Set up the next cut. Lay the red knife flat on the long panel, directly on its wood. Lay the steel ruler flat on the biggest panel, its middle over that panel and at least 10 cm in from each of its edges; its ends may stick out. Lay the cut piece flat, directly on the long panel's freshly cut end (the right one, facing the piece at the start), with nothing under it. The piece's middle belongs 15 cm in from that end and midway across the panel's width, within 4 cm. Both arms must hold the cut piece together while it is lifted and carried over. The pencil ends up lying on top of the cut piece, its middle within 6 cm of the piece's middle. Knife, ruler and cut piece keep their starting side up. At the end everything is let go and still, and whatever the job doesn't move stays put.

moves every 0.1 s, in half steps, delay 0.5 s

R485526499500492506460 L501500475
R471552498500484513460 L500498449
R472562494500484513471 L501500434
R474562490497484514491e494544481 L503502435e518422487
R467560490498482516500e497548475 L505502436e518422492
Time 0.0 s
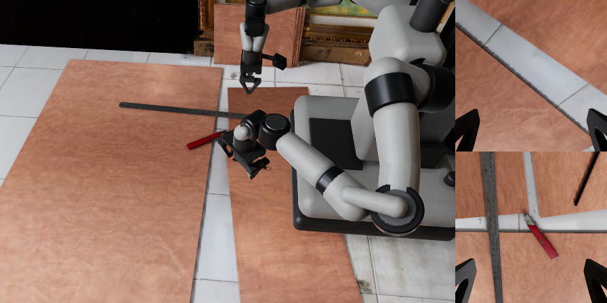C553 R520712479498600500493500400089e587654529 L511710393496600499564502423089e577649326

R472558496501484513500 L499494435
R475560486498484512500 L496492437
R471562491497484514500 L502496437
R474560490497484514500 L502496437
R478564485496484511500e507544464 L500496438
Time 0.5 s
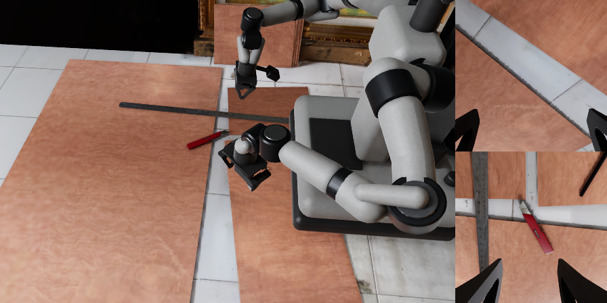C553 R511726479484599501507502400045e586667523 L512711380497600501564503423089e581637324

R474566484495482513500e498500495 L500496438
R472554496499484515500 L500496438
R470552512505486515500 L502496439
R467556507503484514500e472462511 L502496439
R473556505501484513500e467460507 L503498441
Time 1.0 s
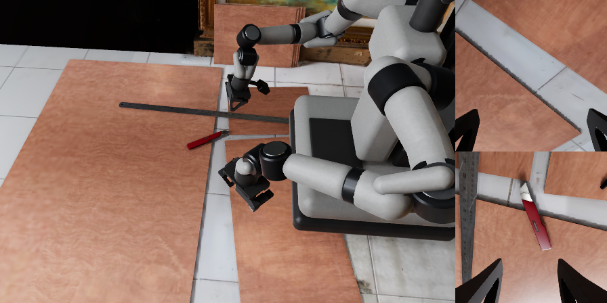C553 R504741477472596497521503402045e586681514 L512711366496600500563503423089e585625323

R466550515505484515500 L505500442
R462546516504486517500 L504500444
R466538511503488514500 L503498446
R470518501500490511500 L501498462
R478500496500494506500 L501498468
